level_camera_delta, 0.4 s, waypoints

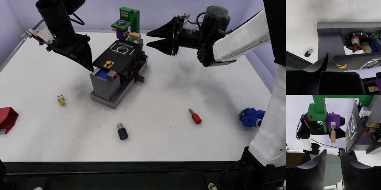R 35 283 473, -98 -2 22, -1 100 1, 32. L -164 347 406, 6 99 9, 39 -11 91, 0. Camera 483, 2 76 65, 100 -3 0

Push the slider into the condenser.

R500500500500500500501 L505491522506500499500
